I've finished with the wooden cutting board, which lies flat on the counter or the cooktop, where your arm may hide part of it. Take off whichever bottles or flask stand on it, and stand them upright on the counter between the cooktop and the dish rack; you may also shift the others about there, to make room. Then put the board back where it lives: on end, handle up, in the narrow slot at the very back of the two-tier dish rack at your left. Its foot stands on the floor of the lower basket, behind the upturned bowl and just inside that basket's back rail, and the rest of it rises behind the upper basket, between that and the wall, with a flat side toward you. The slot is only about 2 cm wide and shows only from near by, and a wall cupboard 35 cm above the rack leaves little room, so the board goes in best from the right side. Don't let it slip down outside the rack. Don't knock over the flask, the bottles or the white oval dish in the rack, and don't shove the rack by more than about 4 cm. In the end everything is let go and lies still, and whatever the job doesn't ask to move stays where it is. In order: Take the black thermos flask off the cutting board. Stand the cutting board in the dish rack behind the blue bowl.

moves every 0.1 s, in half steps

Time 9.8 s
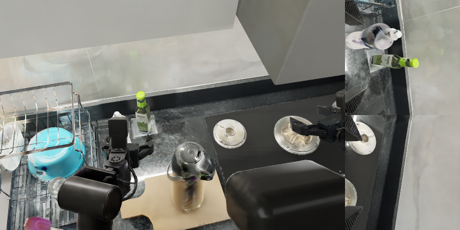C555 R603703398467557575591499541103e620696277 L468708380501559580600498500103e459697258

R478488490501494502500
R458476479503488503500
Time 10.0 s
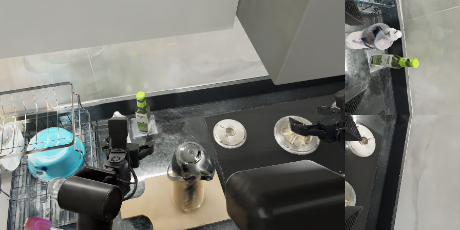C555 R601701397464556575590499543103e621696277 L468708380501559580600498500103e459697258

R427460463503478505500
R408450454504472507500
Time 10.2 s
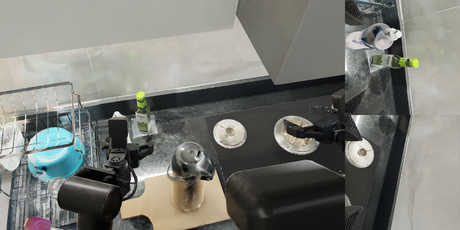C555 R592697392457554572586501551103e621696276 L468708380501559580600498500103e459697258

R401440452507470506500
R401442450507470506500
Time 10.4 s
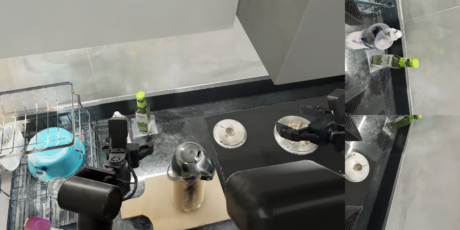C555 R582692387448552568580502560103e622695276 L468708380501559580600498500103e459697258

R397440451507468506500
R397442451506470508500
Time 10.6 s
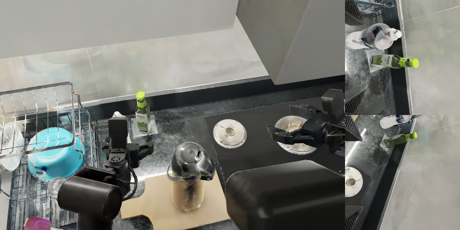C555 R572686382439549562573503569103e622695278 L468708380501559580600498500103e459697258

R395444451508470508500
R393448448508470508500
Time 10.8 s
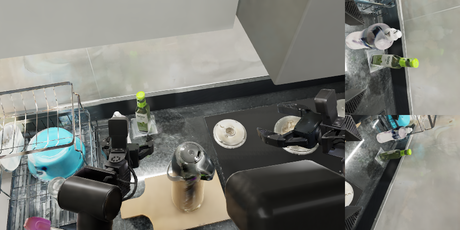C555 R561681377431546557565503576103e621695280 L468708380501559580600498500103e459697258

R392456448508472508500
R388460447508474510500
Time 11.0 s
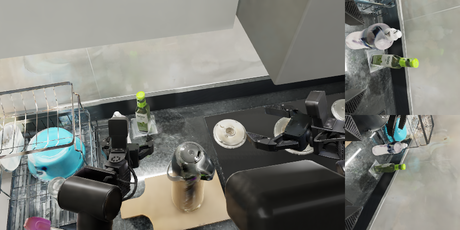C555 R553678373426543552559503581103e620696282 L468708380501559580600498500103e459697258

R384472446508476510500
R384478446508476510500e477506500
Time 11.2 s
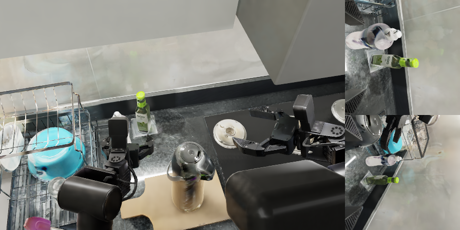C555 R538674366419538546550503586103e616697282 L468708380501559580600498500103e459697258

R382490443508478510500e480506489
R386498446508480510500
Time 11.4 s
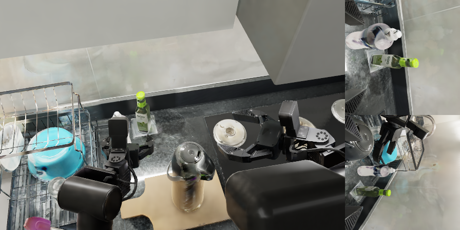C555 R527673361415533541544501590103e614698281 L468708380501559580600498500103e459697258

R387508442505480512500
R395510449504484509500
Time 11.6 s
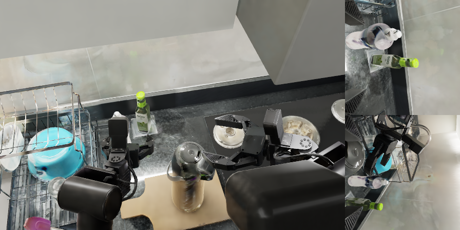C555 R516673356412529537538500592103e611698279 L468708380501559580600498500103e459697258

R420510457502488507500
R438506468502490507500e504500501
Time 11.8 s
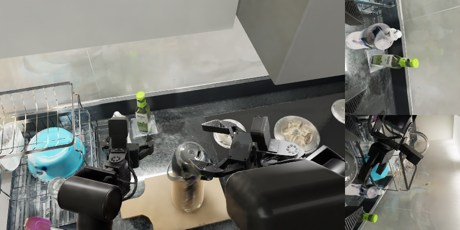C555 R508673352409526533535500594103e610699278 L468708380501559580600498500103e459697258

R469506484500494502500e509498506
R493506496
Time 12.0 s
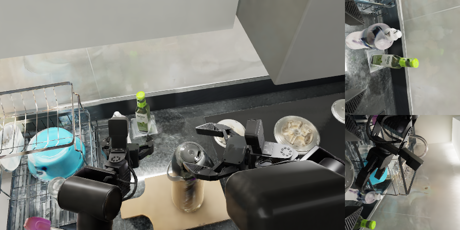C555 R506674351409526532533500594103e611699278 L468708380501559580600498500103e459697258

hold
hold
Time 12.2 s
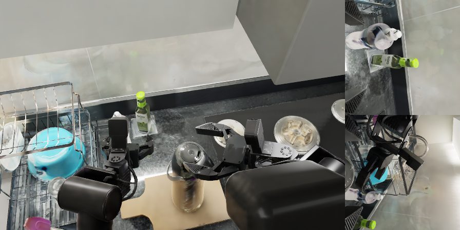C555 R506674351409526532533500594103e611699279 L468708380501559580600498500103e459697258

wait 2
R495514503
R491528504
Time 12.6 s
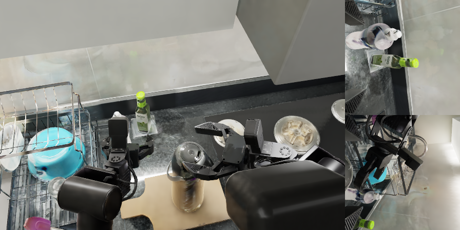C555 R505675351409525532533500595103e611699278 L468708380501559580600498500103e459697258

R491544504
R493546502
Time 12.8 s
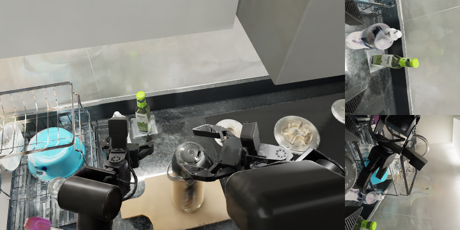C555 R504679352409525532533500595103e612698277 L468708380501559580600498500103e459697258

R495544503e528494488
R496540501e529492493
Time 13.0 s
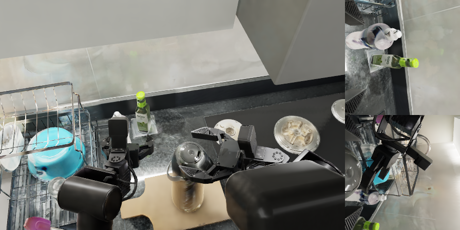C555 R503682352409525532533500594103e614698276 L468708380501559580600498500103e459697258

R498536501
R498534500
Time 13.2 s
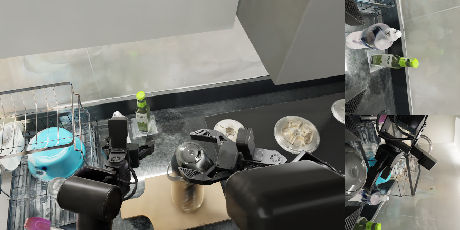C555 R503684352409525532533500595103e615698276 L468708380501559580600498500103e459697258

R498534501
R498534501
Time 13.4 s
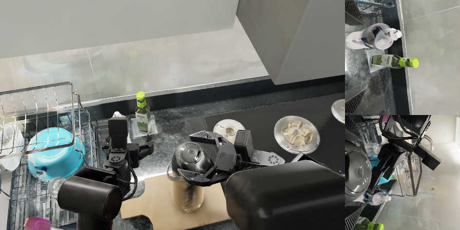C555 R502687352408525532532500595103e616697274 L468708380501559580600498500103e459697258

R500522500500500500460
R502514500498502500460e513496499
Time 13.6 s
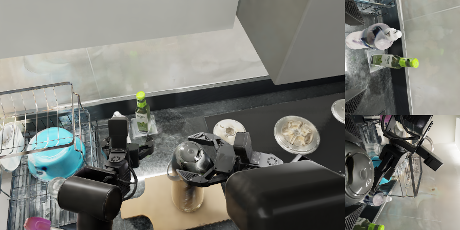C555 R502688352408524532533500594100e616697274 L468708380501559580600498500103e459697258

R504510501499502498460e512496503
R502510499499500498460
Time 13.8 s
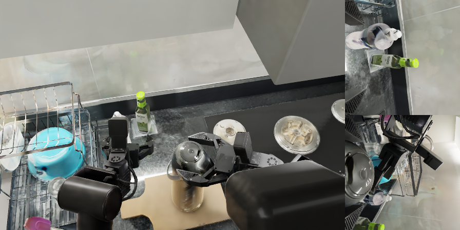C555 R502688352408524532533500594100e617697274 L468708380501559580600498500103e459697258

R502510499499500498460
R504502501
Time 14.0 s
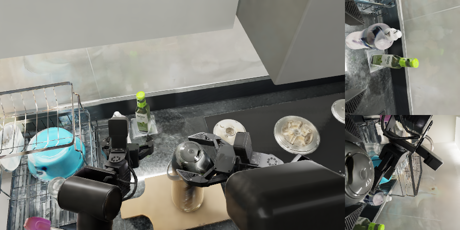C555 R502688352409525532533500594100e617697274 L468708380501559580600498500103e459697258

R504494501
R502476500
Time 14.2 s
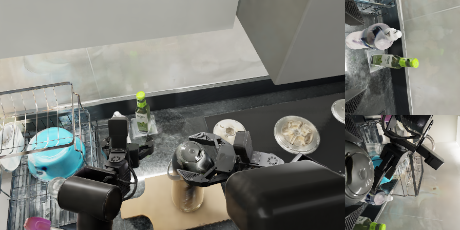C555 R502689352409526532533500594100e617697275 L468708380501559580600498500103e459697258

R500460500
R498462501
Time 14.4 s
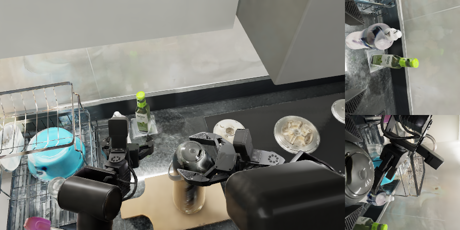C555 R503687352409528531533501594100e616697276 L468708380501559580600498500103e459697258

R497468503505500505490
R498482501
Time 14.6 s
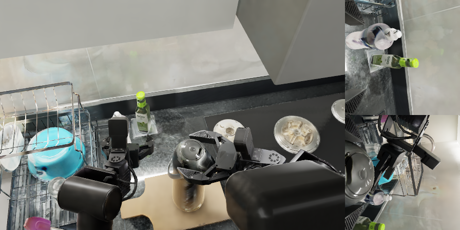C555 R503686352409527532533501594100e616697277 L468708380501559580600498500103e459697258

R498484501e506498508
R498484501e506498508
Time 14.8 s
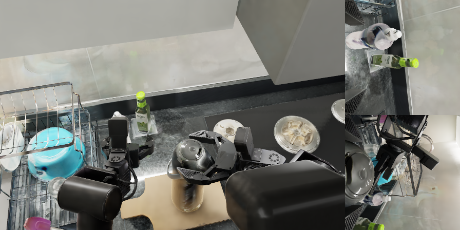C555 R502685352409527532533501594100e616697277 L468708380501559580600498500103e459697258

R500488502
R500490502
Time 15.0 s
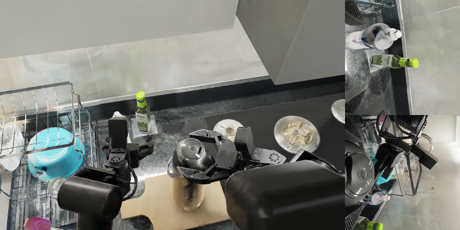C555 R502685352409526532533501594100e616697277 L468708380501559580600498500103e459697258

R500492500
R500494500
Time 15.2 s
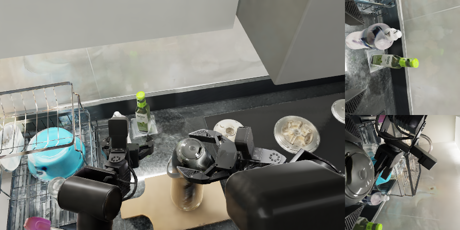C555 R502684352409526532533501594100e616697277 L468708380501559580600498500103e459697258

hold
hold
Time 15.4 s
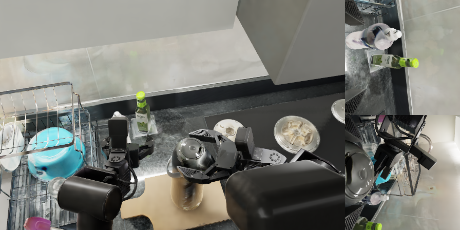C555 R502684352409526532533501594100e616697278 L468708380501559580600498500103e459697258

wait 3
R500484500
R500468500
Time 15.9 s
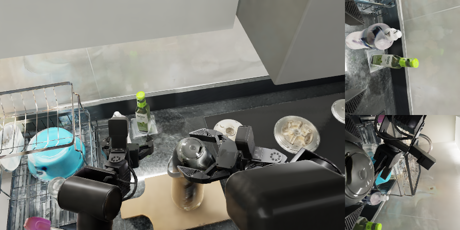C555 R502683352409526532533501594100e616697278 L468708380501559580600498500103e459697258

R499456520502502500490
R498456539502504500490
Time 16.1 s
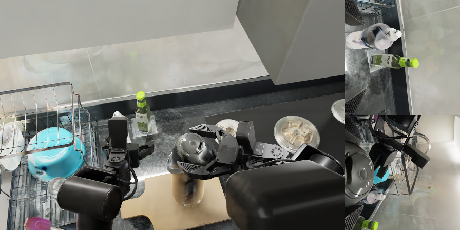C555 R502678354409526533534500594100e613697283 L468708380501559580600498500103e459697258

R500470572502506500490
R500486597500506500490e484488570
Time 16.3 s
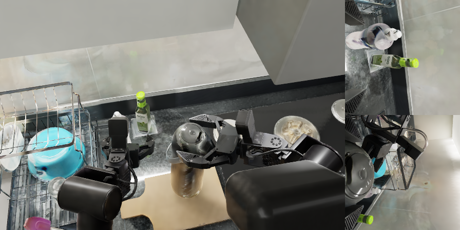C555 R502676362409525534535500594100e611697288 L468708380501559580600498500103e459697258

R504498613500508500490e490482574
R505496617502510500490
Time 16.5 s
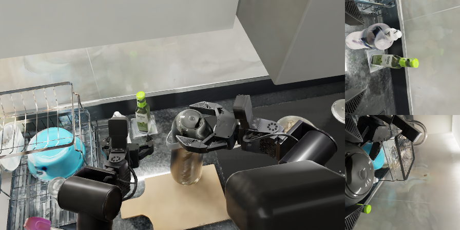C555 R503675373411525537538500592100e610695296 L468708380501559580600498500103e459697258

R506500615500508500490
R503496612498506500490
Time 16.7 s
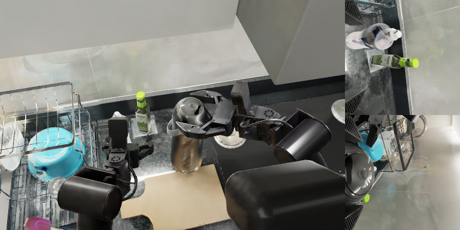C555 R503675384411525539540500592100e608693302 L468708380501559580600498500103e459697258

R505496617500508500490
R506496615500508500490e495464569
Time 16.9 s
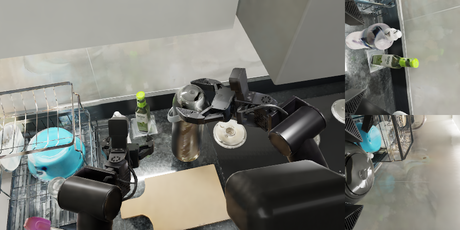C555 R503675396412525541543500591100e606690308 L468708380501559580600498500103e459697258

R506502613500508500490e497460567
R510504614500508498490
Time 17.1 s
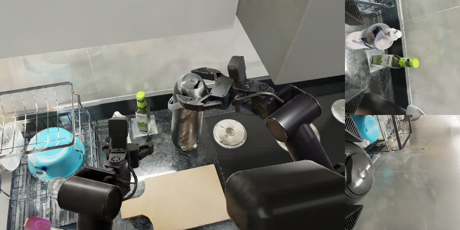C555 R504675407414525544545500589100e605687315 L468708380501559580600498500103e459697258

R509506610499508498490
R505502604500506500490
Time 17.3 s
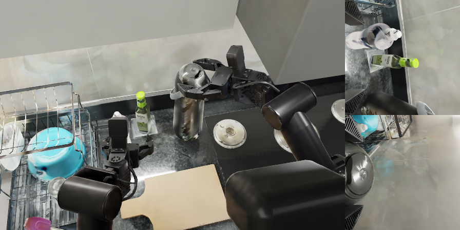C555 R506676418415525546548500588100e603683320 L468708380501559580600498500103e459697258

R503512585500506500490
R503528569e497468536
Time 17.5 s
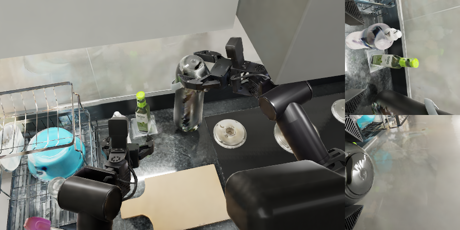C555 R506677427416525548549500587100e602680324 L468708380501559580600498500103e459697258

R499552535e508482517
R505568520499504498490
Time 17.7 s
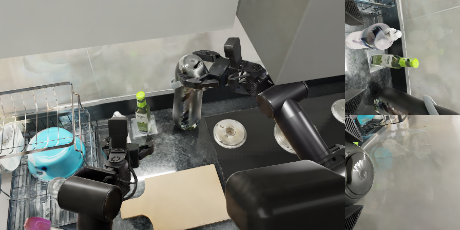C555 R506680430416524548549500587100e602678326 L468708380501559580600498500103e459697258

R503568505
R499558498
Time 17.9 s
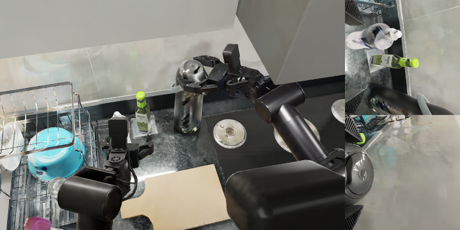C555 R506687431417525549551500586100e602679324 L468708380501559580600498500103e459697258

R497538497e510498501
R497530497e514494503
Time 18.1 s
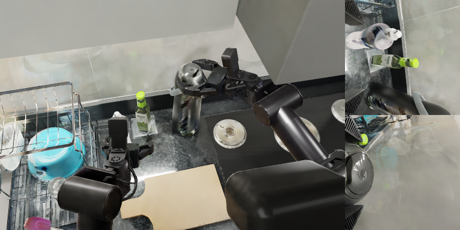C555 R506690430416525549551501586100e603679324 L468708380501559580600498500103e459697258

R502520500501500496514
R503508503
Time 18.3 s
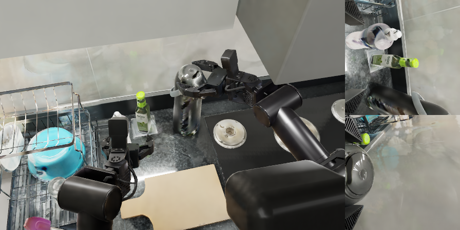C555 R506691430416524549551500586101e603679324 L468708380501559580600498500103e459697258

R504508501
R504514499
